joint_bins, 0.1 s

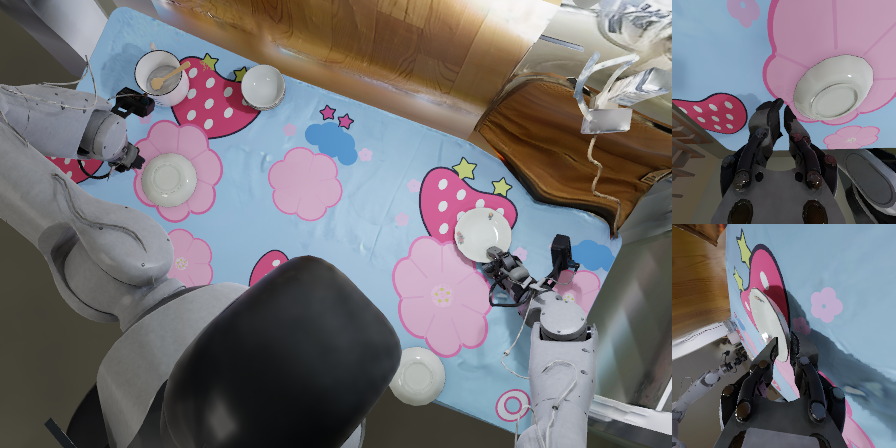R joints -14 -62 -31 -49 68 -12 36, 492 -107 22, 19 73 -66, -18 -64 -75, 15. L joints 45 12 16 -107 -19 10 -17, 78 519 40, 1 0 -100, 39 -92 0, 0. Camera 149 -18 1470, 10 11 -99, 74 -67 0

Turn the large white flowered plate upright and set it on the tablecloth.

128 129 128 127 128 128 128 34 128 128 128 128 128 128 128 0
